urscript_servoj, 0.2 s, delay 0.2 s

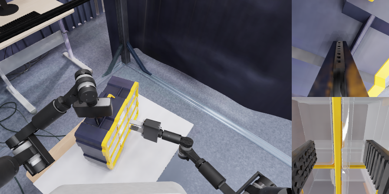R joints -74 80 52 -68 125 40 -22, 544 6 203, 37 93 -1, 0 -1 -100, 49. L joints -134 -94 144 -99 -40 123 -73, 495 154 324, 1 -1 -100, 2 -100 1, 0. Camera 8 -25 1102, 62 -4 -78, -4 -100 2
servoj([-1.2856, 1.3971, 0.9102, -1.1866, 2.1759, 0.6952, -0.3762]) # right
rq_move(100) # right
servoj([-2.3337, -1.6345, 2.5201, -1.7299, -0.6935, 2.1416, -1.2674]) # left
rq_move(255) # left

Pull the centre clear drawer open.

servoj([-1.2911, 1.4114, 0.9286, -1.1619, 2.1896, 0.7193, -0.4095]) # right
rq_move(97) # right
servoj([-2.3334, -1.6341, 2.5205, -1.7311, -0.6928, 2.1412, -1.2674]) # left
